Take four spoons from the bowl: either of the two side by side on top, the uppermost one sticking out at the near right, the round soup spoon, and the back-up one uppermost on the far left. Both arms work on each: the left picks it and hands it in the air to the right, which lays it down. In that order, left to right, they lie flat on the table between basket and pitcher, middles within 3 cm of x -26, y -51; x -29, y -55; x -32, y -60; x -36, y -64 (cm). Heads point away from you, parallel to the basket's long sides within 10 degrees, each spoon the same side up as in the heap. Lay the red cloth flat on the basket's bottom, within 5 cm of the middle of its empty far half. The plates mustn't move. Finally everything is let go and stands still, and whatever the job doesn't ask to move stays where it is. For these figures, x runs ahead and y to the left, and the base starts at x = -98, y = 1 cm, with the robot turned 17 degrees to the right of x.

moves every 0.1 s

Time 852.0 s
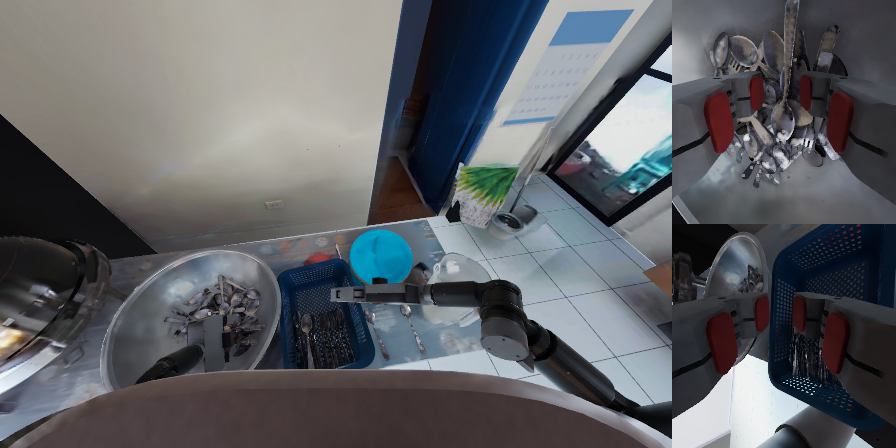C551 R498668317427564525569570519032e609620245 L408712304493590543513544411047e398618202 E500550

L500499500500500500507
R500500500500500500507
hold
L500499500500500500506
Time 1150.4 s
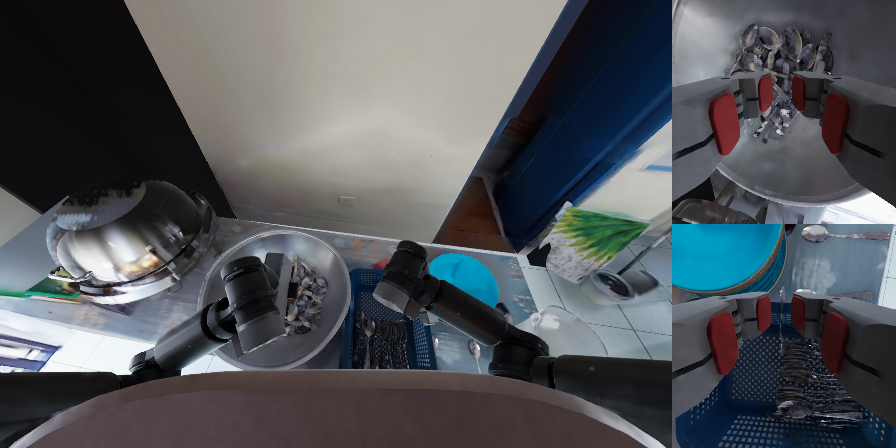C550 R575696312538593503495505400029e577614267 L463683321500596529490529405025e423618261 E500550

hold
R500500500500500500505 L500500500500500500506
hold
hold
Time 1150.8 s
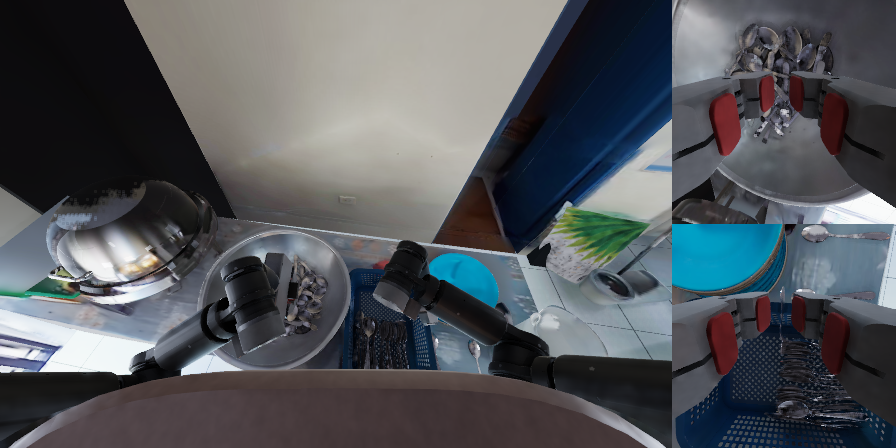C550 R575696312538593503495505400030e577614267 L463683321500596529490529405024e423618261 E500550

R500500500500500500505
L500499500500500500506
hold
R500500500500500500507
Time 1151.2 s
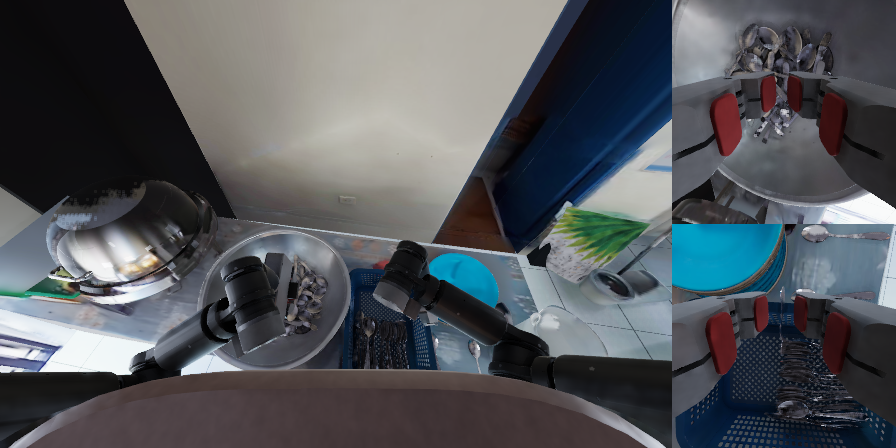C550 R575696312538593503495505400034e577614267 L463683321500596529490529405026e423618261 E500550

L500500500500500500506
hold
R500499500500500500508
hold
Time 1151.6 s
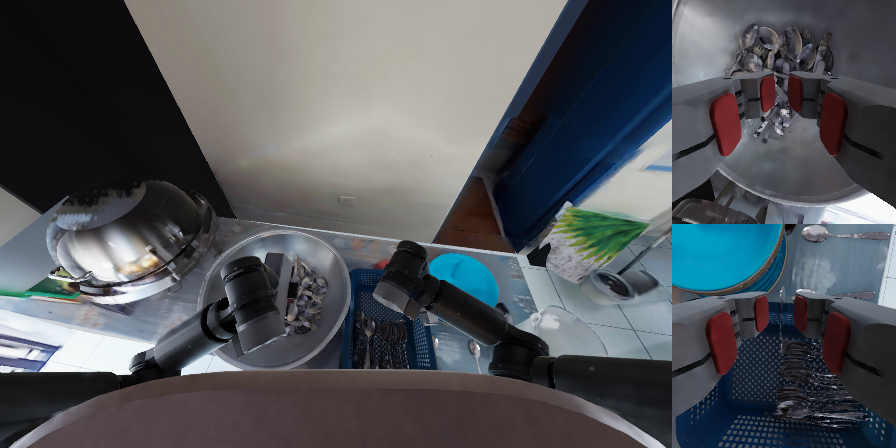C550 R575696312538593503495505400031e577614267 L463683321500596529490529405027e423618261 E500550

L500500500500500500507
hold
hold
L500500500500500500505
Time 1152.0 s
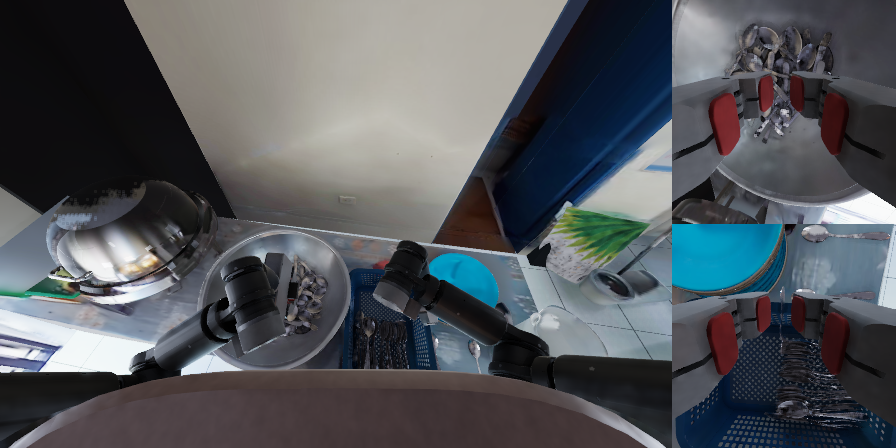C550 R575696312538593503495505400030e577614267 L463683321500596529490529405028e423618261 E500550

L500500500500500500506
hold
hold
L500499500500500500507
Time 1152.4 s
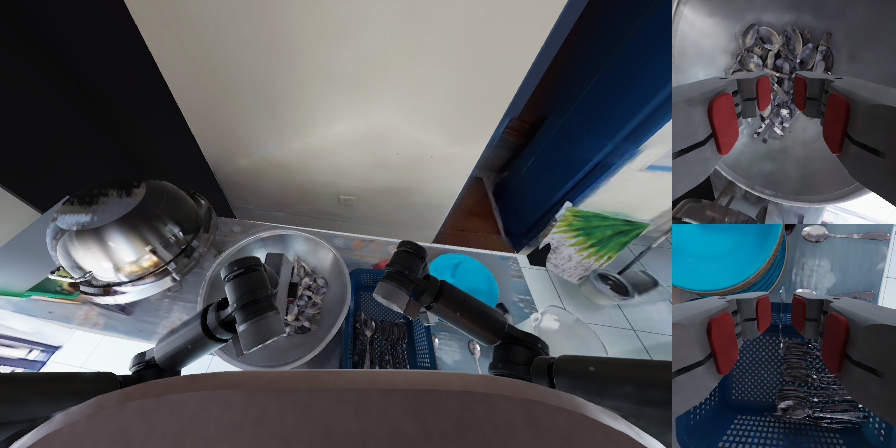C550 R575696312538593503495505400032e577614267 L463683321500596529490529405031e423618261 E500550

hold
hold
L500500500500500500505
R500500500500500500507 L500500500500500500505
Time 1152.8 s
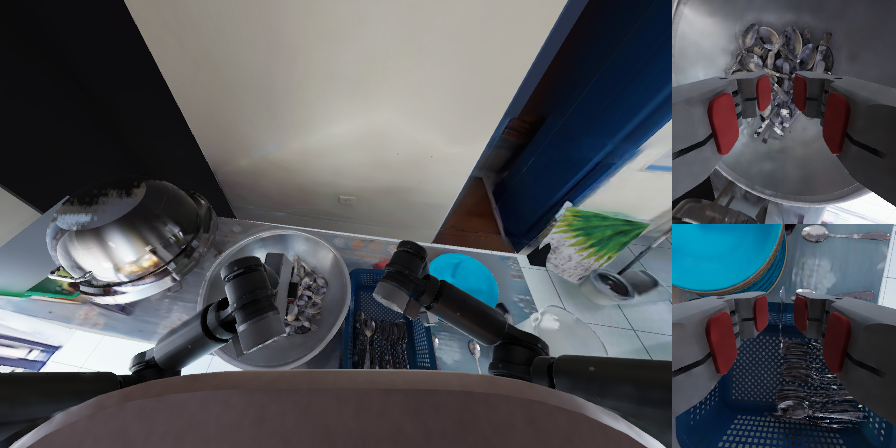C550 R575696312538593503495505400035e577614267 L463683321500596529490529405030e423618261 E500550

hold
hold
L500500499500500500507
hold
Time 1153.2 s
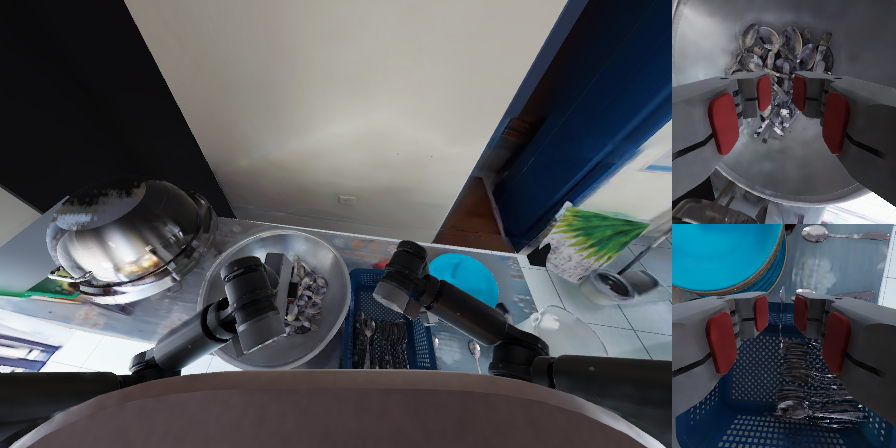C550 R575696312538593503495505400035e577614267 L463683321500596529490529405030e423618261 E500550

hold
hold
R500500500500500500506 L500500500500500500507
hold
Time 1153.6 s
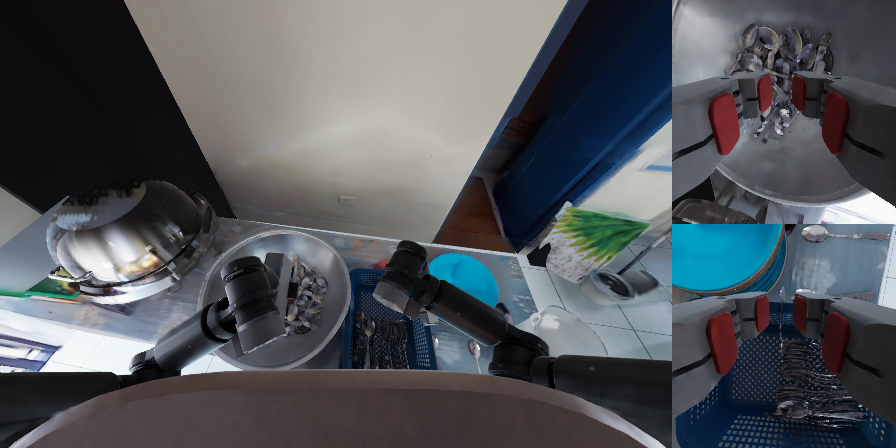C550 R575696312538593503495505400030e577614267 L463683321500596529490529405025e423618261 E500550

hold
R500500500500500500507 L500499500500500500506
L500500500500500500505
hold
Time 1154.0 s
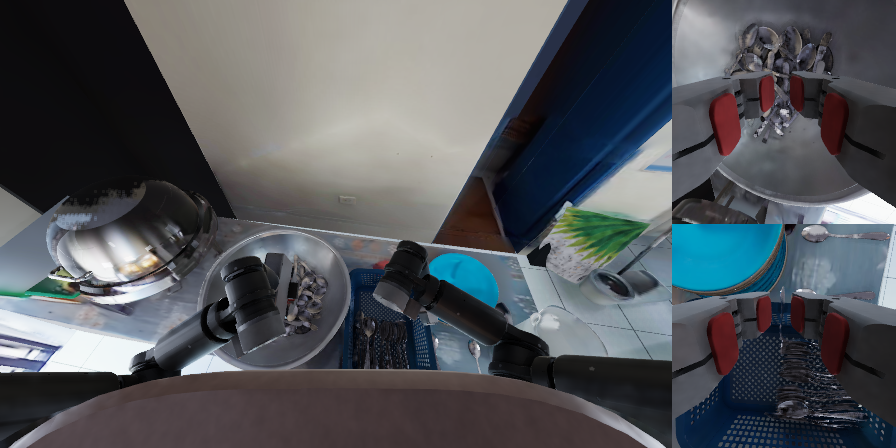C550 R575696312538593503495505400030e577614267 L463683321500596529490529405025e423618261 E500550

R500500500500500500505
R499500500 L500499500500500500505
hold
hold
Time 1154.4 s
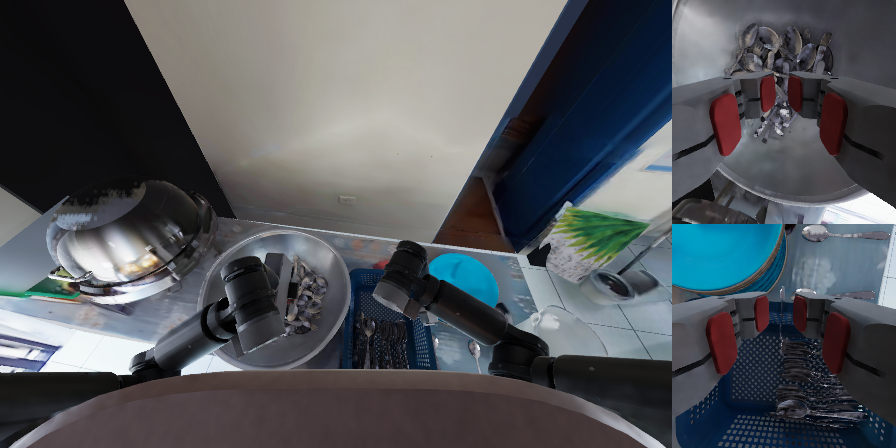C550 R575696312538593503495505400033e577614267 L463683321500596529490529405022e423618261 E500550

L500500500500500500507
hold
hold
L500500500500500500506
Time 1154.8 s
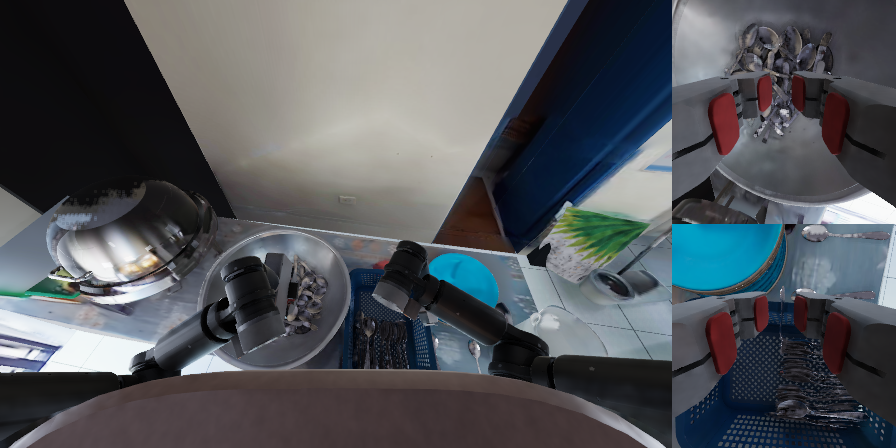C550 R575696312538593503495505400033e577614267 L463683321500596529490529405030e423618261 E500550

hold
hold
R500500500500500500505
L500500500500500500507
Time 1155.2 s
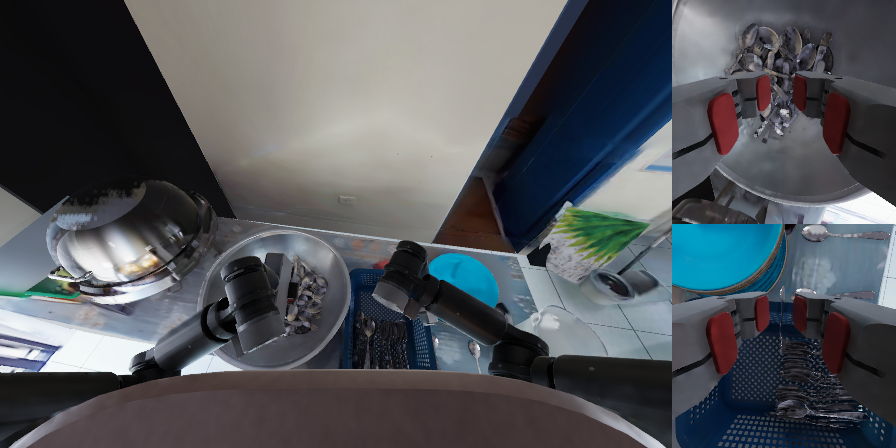C550 R575696312538593503495505400033e577614267 L463683321500596529490529405032e423618261 E500550

hold
R500499500500500501507
L500499500500500500506
hold
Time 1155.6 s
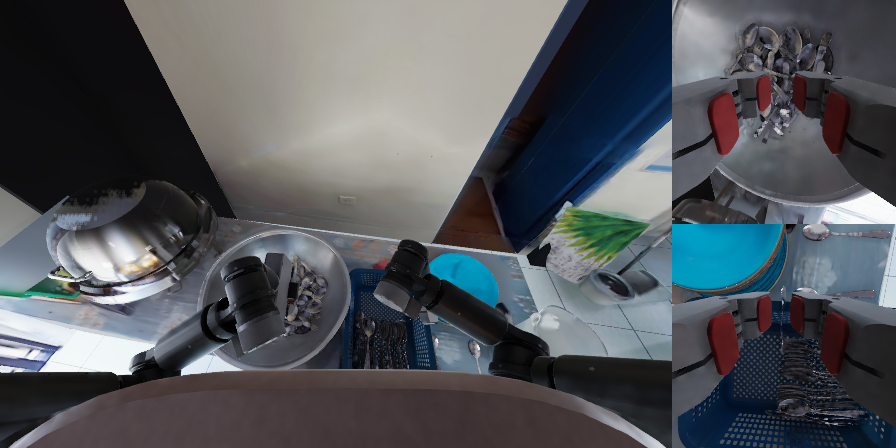C550 R575696312537593503495505400031e577614267 L463683321500596529490529405027e423618261 E500550

R500500500500500500506
hold
L500500500500500500505
R501501500500500500496
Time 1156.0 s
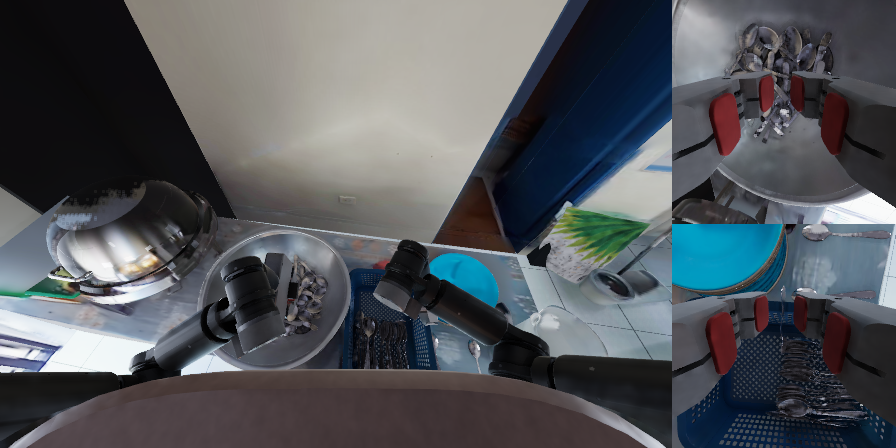C550 R575696312537593503495505400034e577614267 L463683321500596529490529405025e423618261 E500550

R501502500500500500494
R501502500 L500500500500500500508
R501502500
R501502500
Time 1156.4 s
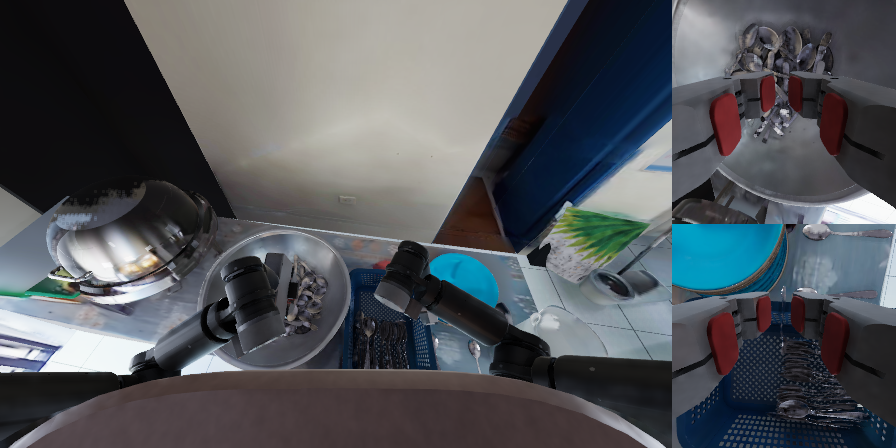C550 R575697312537593503495505400027e577615266 L463683321500596529490529405026e423618261 E500550

R501502500 L500500500500500500505
R501502500
R501502500500500500505
R501502500
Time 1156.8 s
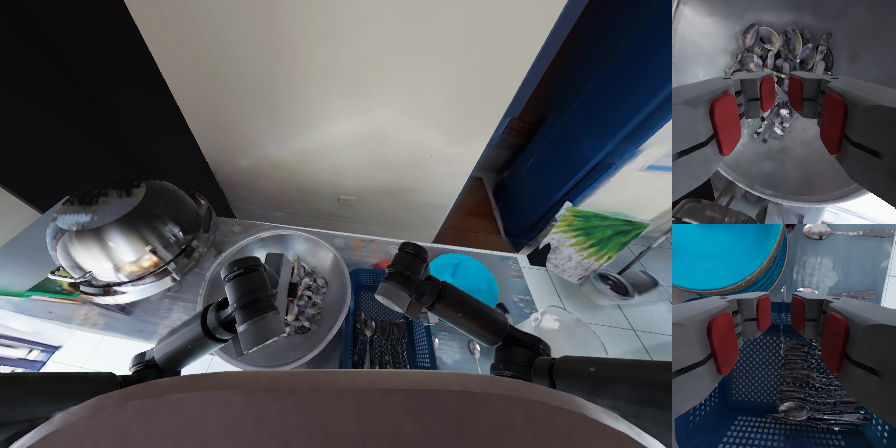C550 R575697312537593503495505400025e578615266 L463683321500596529490529405027e423618261 E500550

L500500500500500500508
R501501500
R501502500
R501502500 L500500500500500500505
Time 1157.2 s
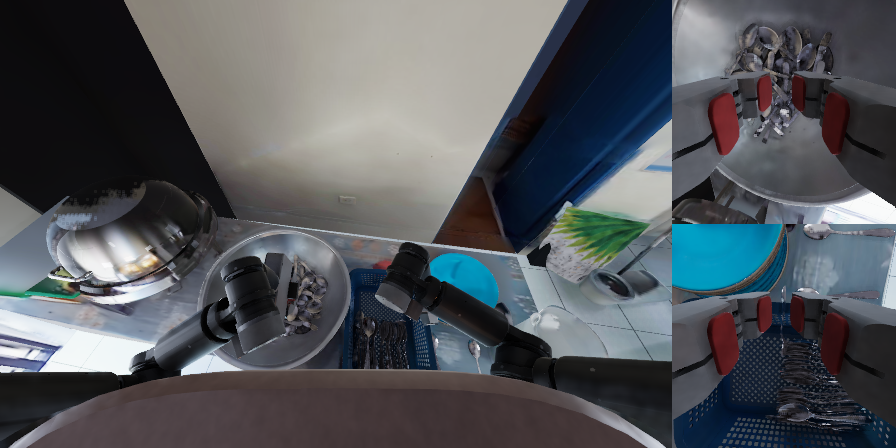C550 R576698312537593503495505400025e578615266 L463683321500596529490529405030e423618261 E500550

R501502500
R501502500
R501502500
R501502500 L500499500500500500508
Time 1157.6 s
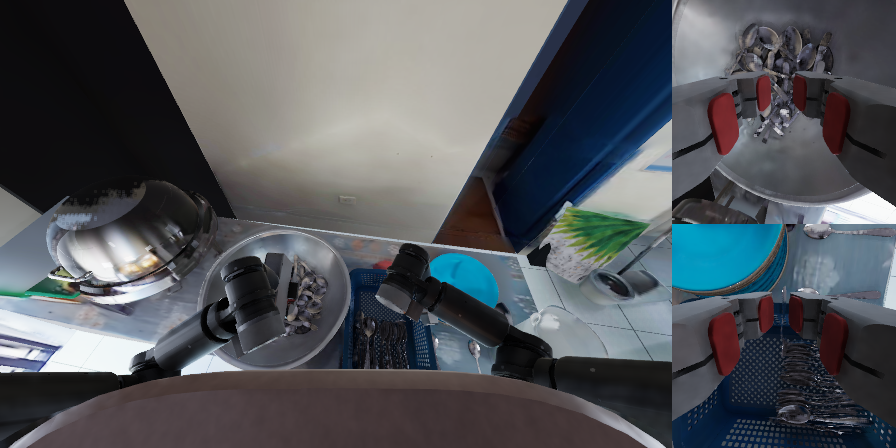C550 R576699312537593503495505400024e578615266 L463683321500596529490529405031e423618261 E500550

R501502500
R501502500500500500505
L500500500500500500505
R501501500
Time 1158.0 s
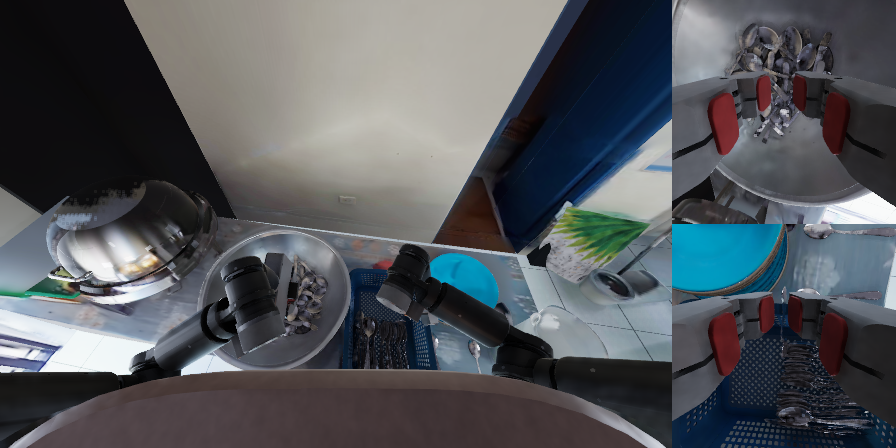C550 R576700312537593503495505400023e579616266 L463683321500596529490529405031e423618261 E500550

R501502500
R501502500
R501502499 L500500500500500500508
R501502499
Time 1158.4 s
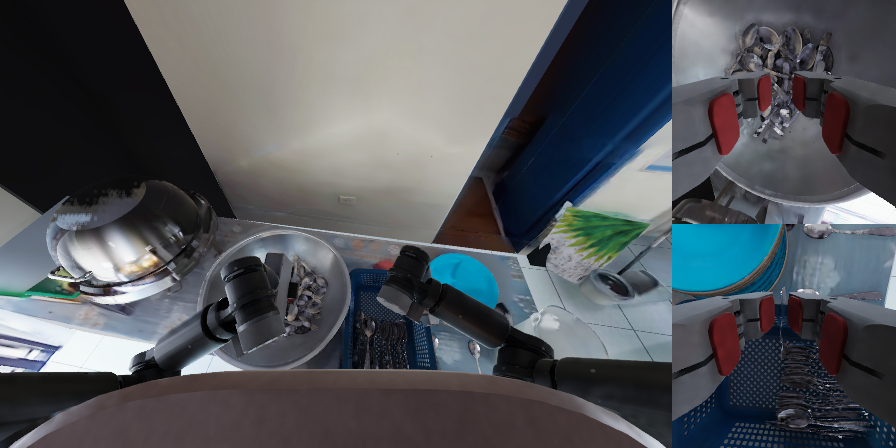C550 R577701312537593503495505400022e579616266 L463683321500596529490529405029e423618261 E500550

R501502500
R501502500 L500500500500500500506
R501502500
R501502500
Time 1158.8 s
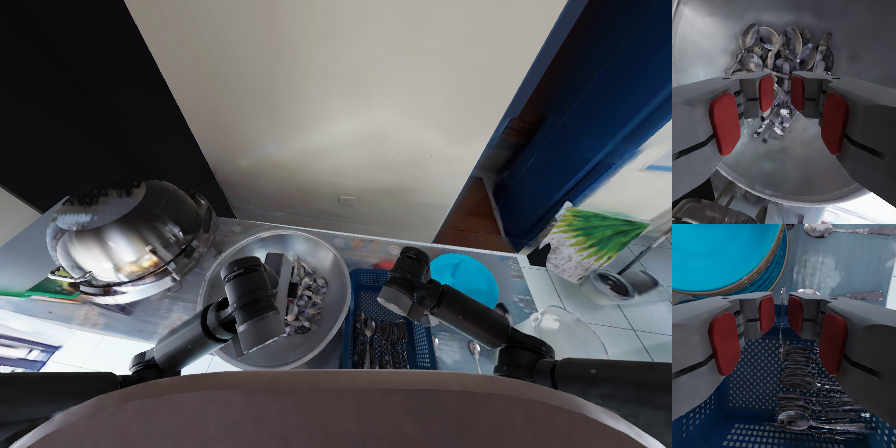C550 R577702312537593503495505400026e580616265 L463683321500596529490529405023e423618261 E500550

R501501500500500500505
R501501500 L500499500500500500508
R501502500
R501502500
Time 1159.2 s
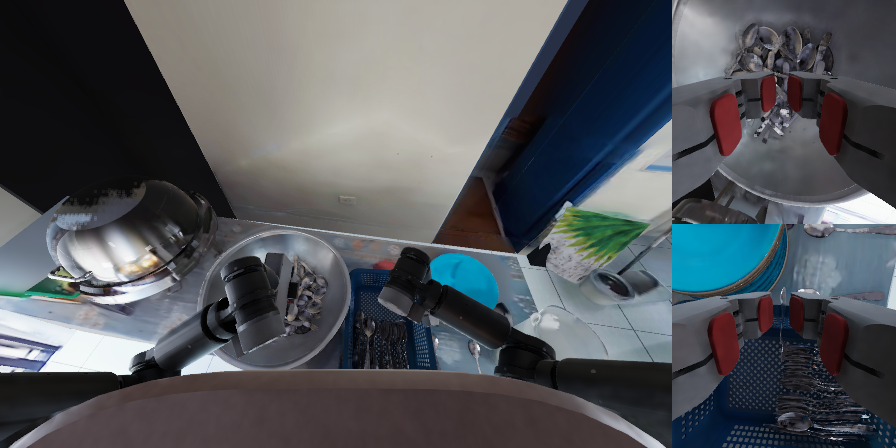C550 R577702312537593503495505400027e580616265 L463683321500596529490529405026e423618261 E500550

R501502500 L500500500500500500506
R501502500
R501502500
R501502500500500500505 L500500499500500500505
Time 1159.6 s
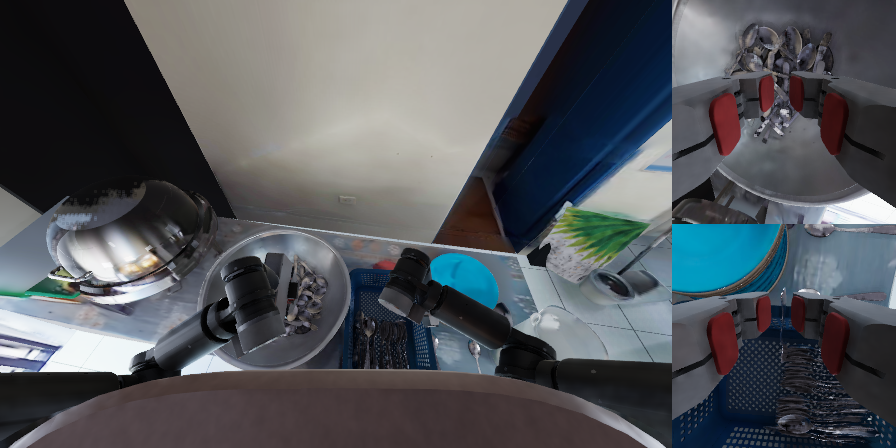C550 R578703312537593503495505400028e580617265 L463683321500596529490529405028e423618261 E500550

R501502500 L500500500500500500507
R501503500
hold
L500500500500500500507
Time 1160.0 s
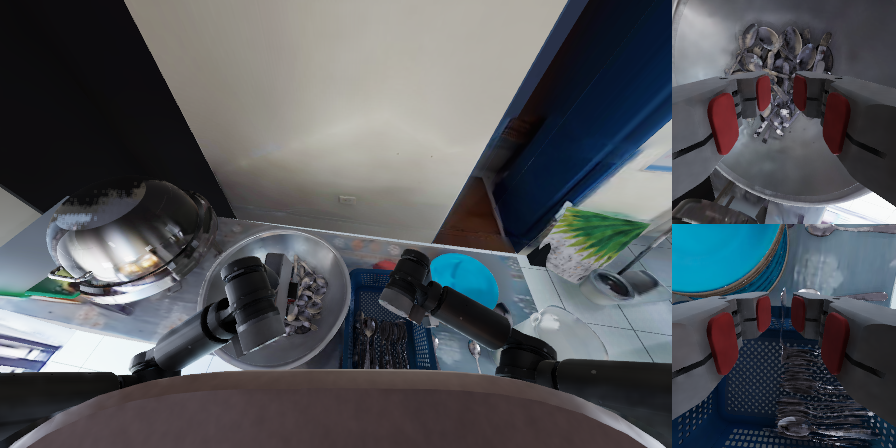C550 R578704312537593503495505400028e581617265 L463683321500596529490529405031e423618261 E500550

R501501500500500500495
R501502500
R501502500 L500499500500500500505
R501502500 L500500500500500500506
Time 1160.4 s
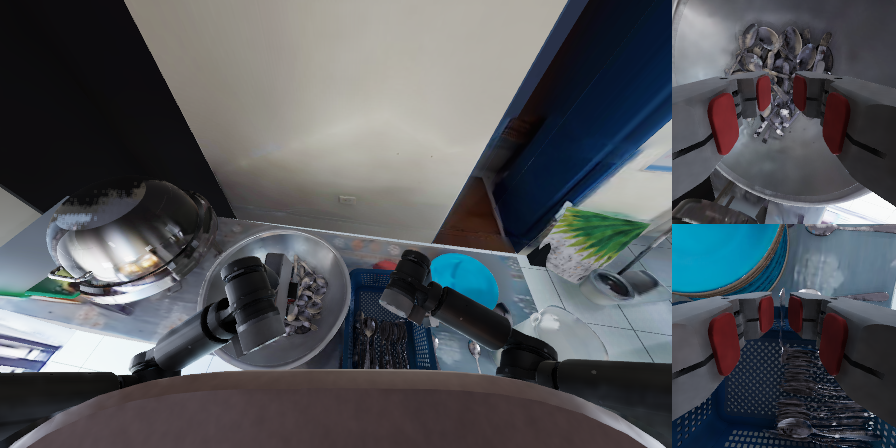C550 R578705312537593503495505400022e581617265 L463683321500596529490529405029e423618261 E500550

R501502500
R501503500
R501503500 L500499500500500500508
R501502500
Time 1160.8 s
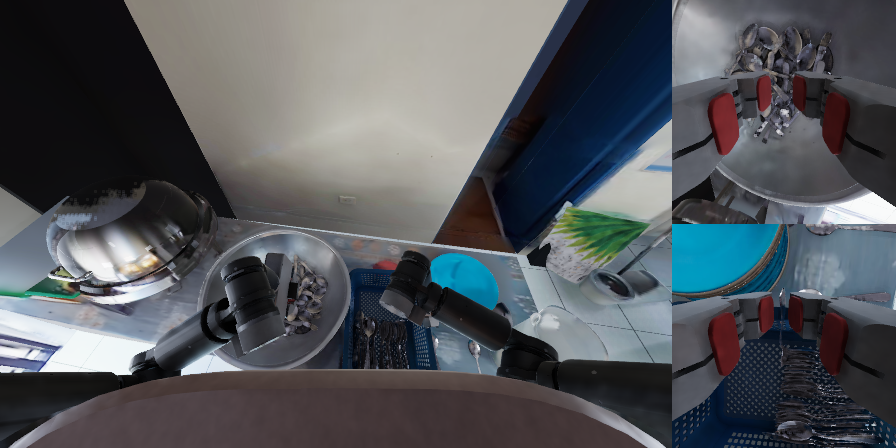C550 R579706312537593503495505400022e581617265 L463683321500596529490529405026e423618261 E500550

R501502500
R501502500 L500500500500500500506
R501502500 L500500500500500500505
R501502500
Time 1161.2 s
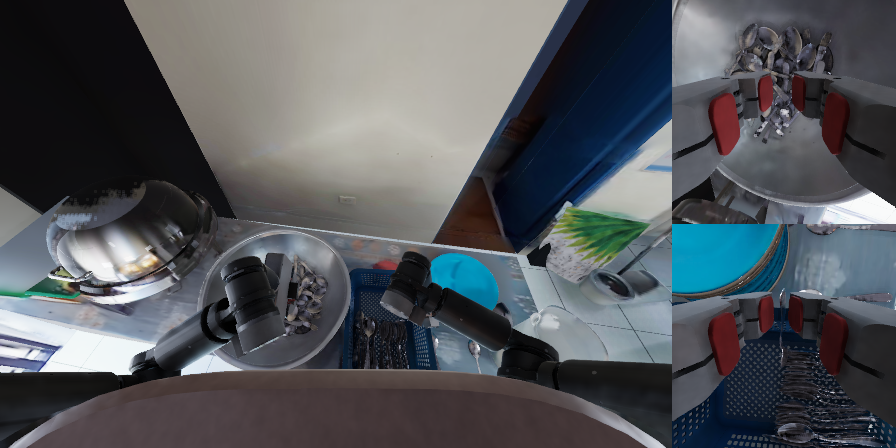C550 R579707312537593503495505400024e581617265 L463683321500596529490529405028e423618261 E500550

R501502500
R501502500 L500500499500500500508
L500500500
hold
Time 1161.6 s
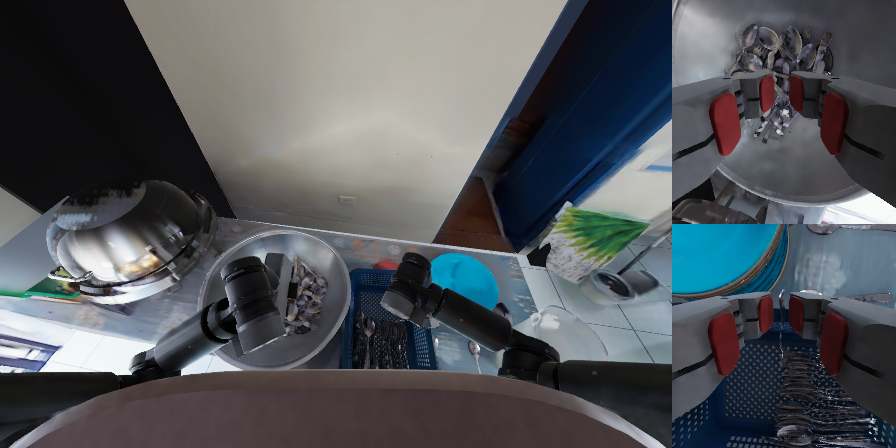C550 R579707312537593503495505400023e582617265 L463683321500596529490529405024e423618261 E500550

hold
L500500500500500500506
L500499500
L500499500
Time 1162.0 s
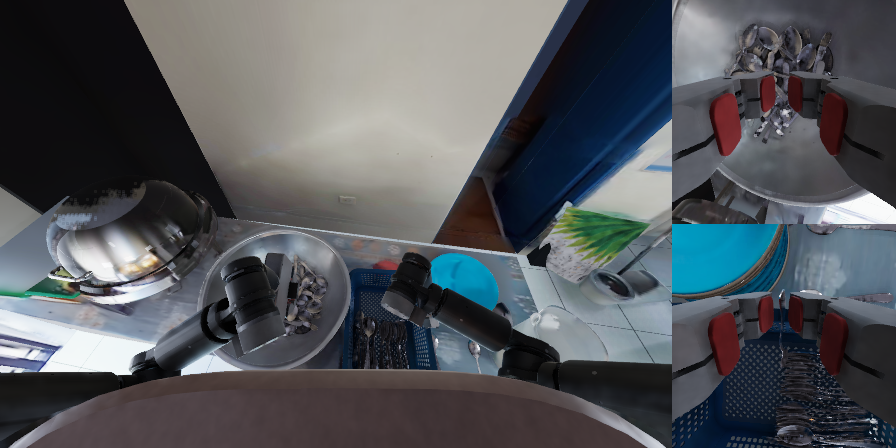C550 R579707312537593503495505400023e582617265 L463683321500596529490529405026e423618261 E500550

L500500500500500500505
L500500500500500500505
hold
hold
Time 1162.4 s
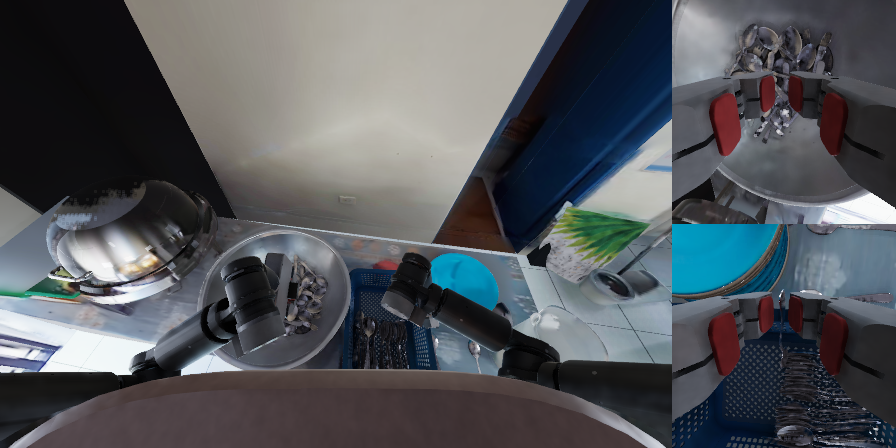C550 R580707312537593503495505400024e582617265 L463683321500596529490529405023e423618261 E500550

L500500500500500500507
hold
hold
L500500500500500500505
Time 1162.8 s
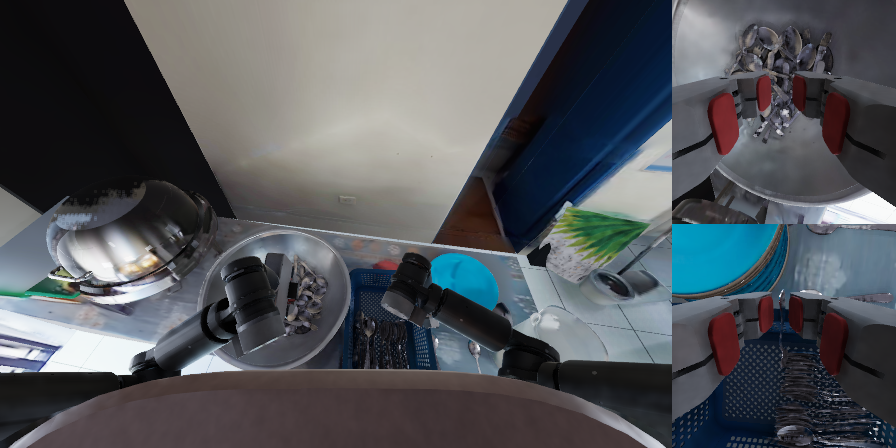C550 R580707312537593503495505400023e582617265 L463683321500596529490529405031e423618261 E500550

hold
hold
hold
L500500499500500500507
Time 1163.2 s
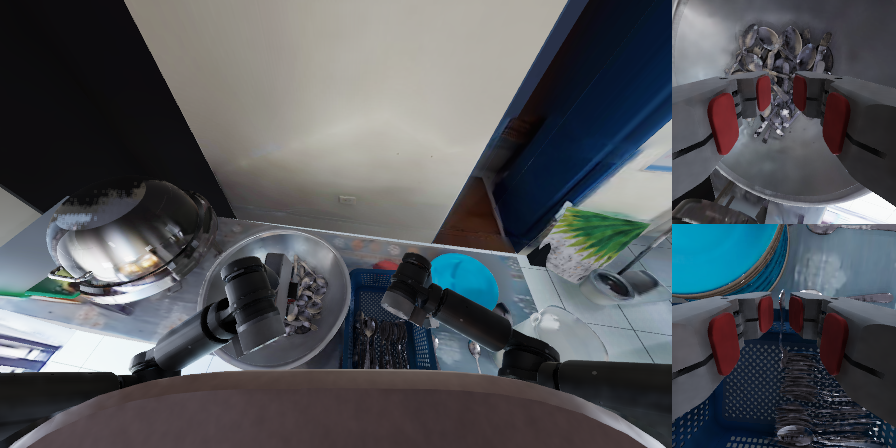C550 R580707312537593503495505400023e582617265 L463683321500596529490529405030e423618261 E500550

L500500500
L500500500
L499500500500500500505
hold
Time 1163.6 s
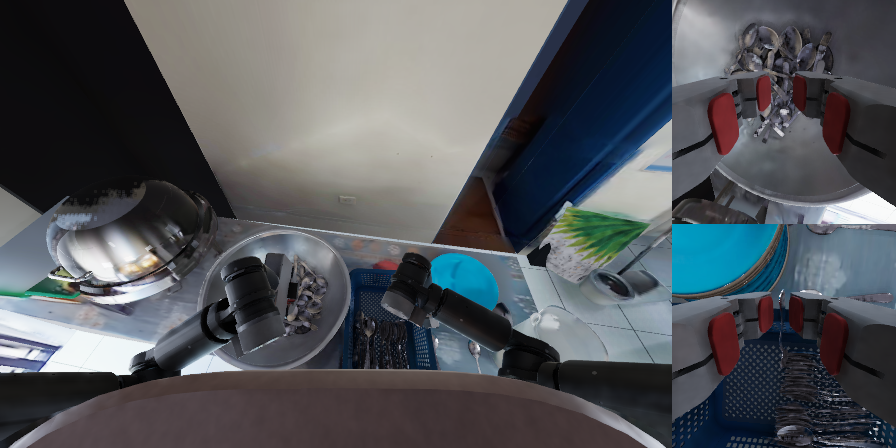C550 R580707312537593503495505400023e582617265 L463683321500596529490529405028e423618261 E500550

hold
hold
L500499500500500500508
hold
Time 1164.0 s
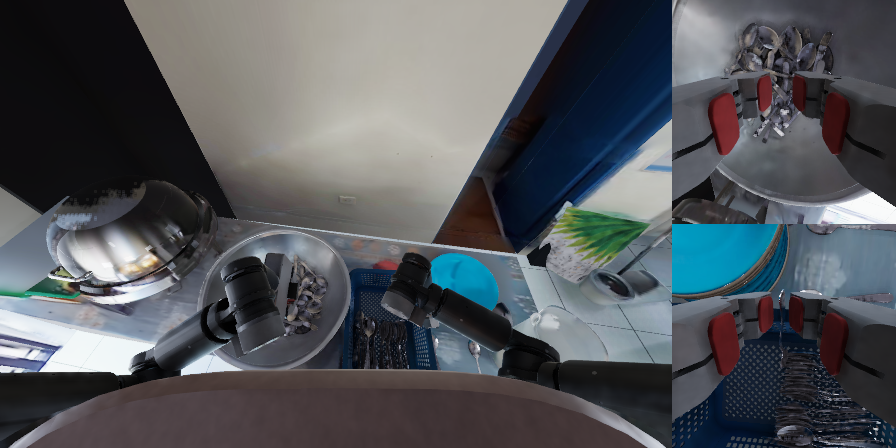C550 R580707312537593503495505400023e582617265 L463683321500596529490529405026e423618261 E500550

hold
L500500500500500500506
hold
hold
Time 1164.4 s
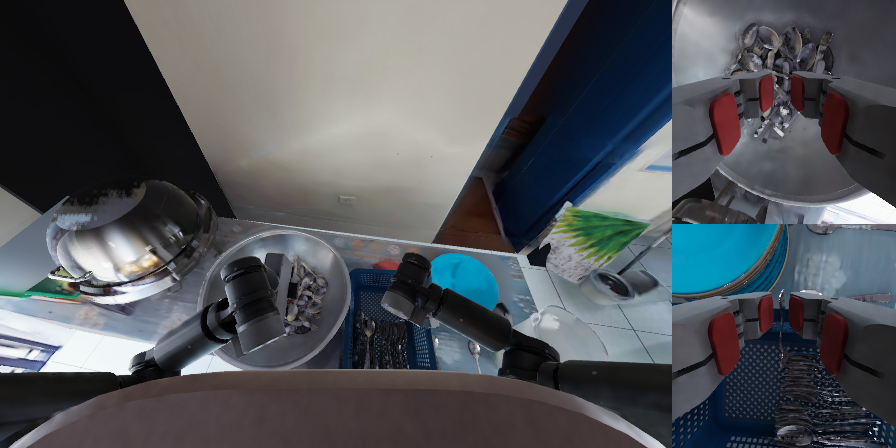C550 R580707312537593503495505400024e582617265 L463683321500596529490529405025e423618261 E500550

hold
L500500500500500500508
hold
hold
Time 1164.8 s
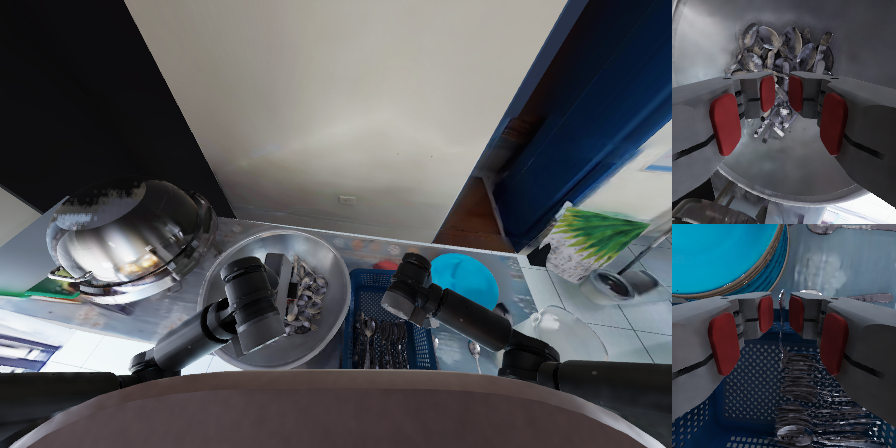C550 R579707312537593503495505400024e582617265 L463683321500596529490529405027e423618261 E500550

L500499500500500500506
hold
hold
hold
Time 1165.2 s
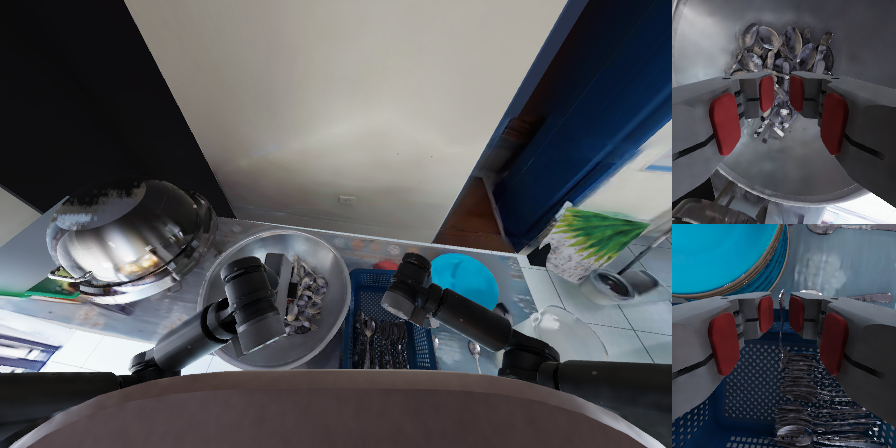C550 R580707312537593503495505400024e582617265 L463683321500596529490529405024e423618261 E500550

L500500500500500500507
hold
hold
L500500500500500500506
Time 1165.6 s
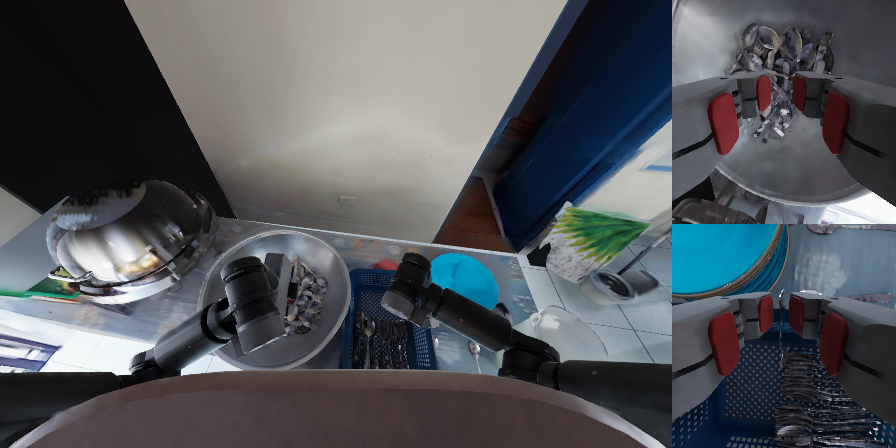C550 R580707312537593503495505400024e582617265 L463683321500596529490529405031e423618261 E500550

hold
hold
L500500500500500500505
hold
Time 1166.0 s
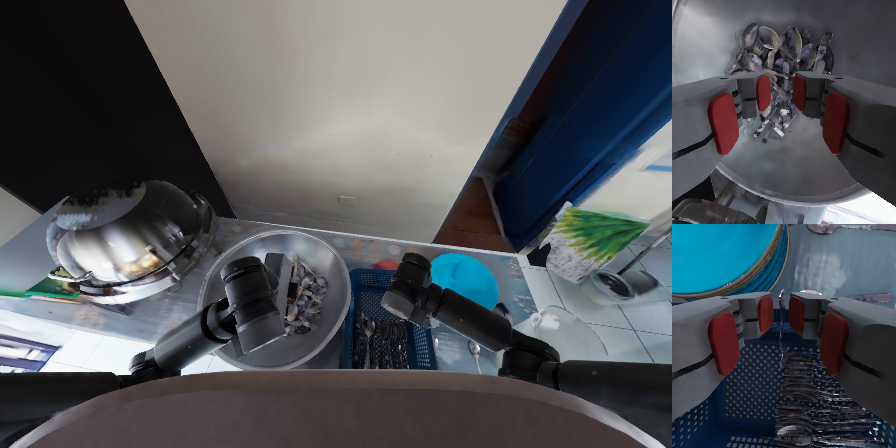C550 R580707312537593503495505400024e582617265 L463683321500596529490529405029e423618261 E500550

hold
hold
L500499500500500500508
hold
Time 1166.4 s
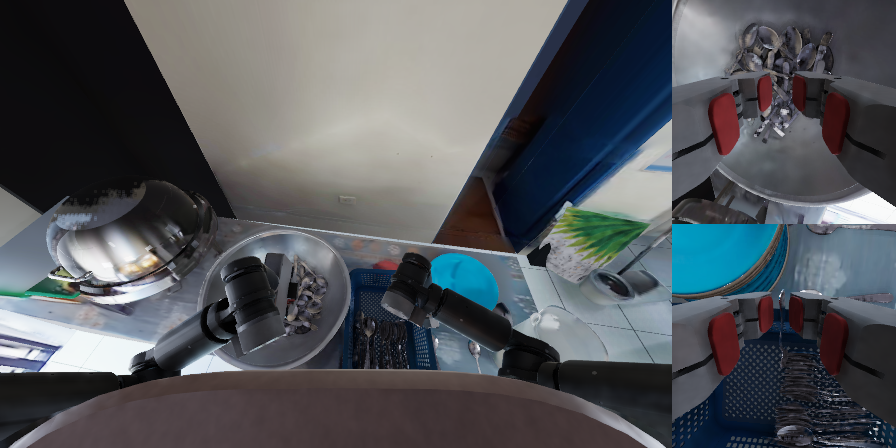C550 R579707312537593503495505400024e582617265 L463683321500596529490529405029e423618261 E500550

hold
L500500500500500500506
hold
hold
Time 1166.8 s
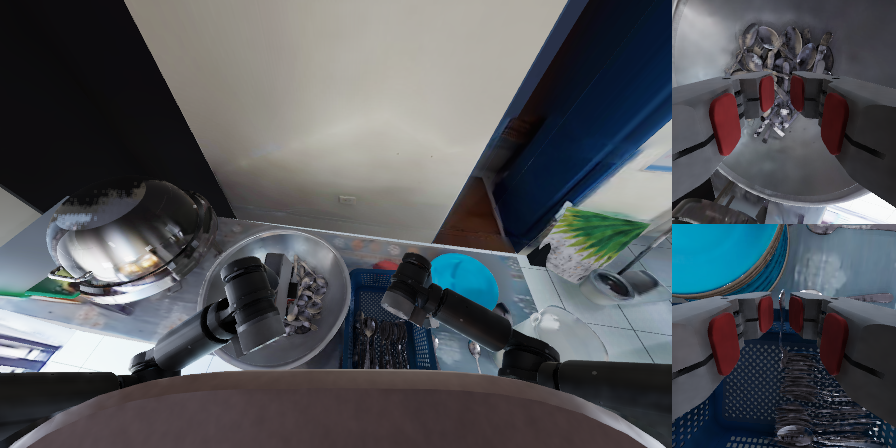C550 R579707312537593503495505400023e582617265 L463683321500596529490529405024e423618261 E500550

hold
L500500500500500500507
hold
hold
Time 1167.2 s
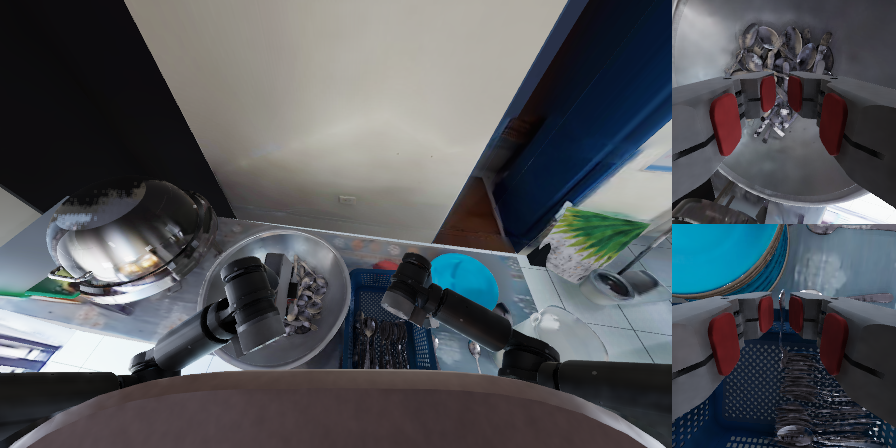C550 R579707312537593503495505400023e582617265 L463683321500596529490529405026e423618261 E500550

L500500500500500500507
hold
hold
R500501500 L500500500500500500505
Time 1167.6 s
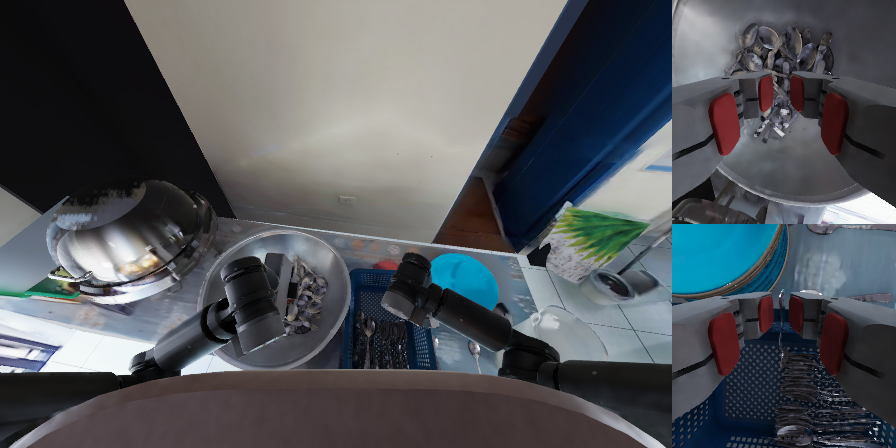C550 R579707312537593503495505400023e582617265 L463683321500596529490529405028e423618261 E500550

R500501499500500500495 L500499500500500500506
R501501499500500500492
R501502500
R501502500 L500500500500500500507
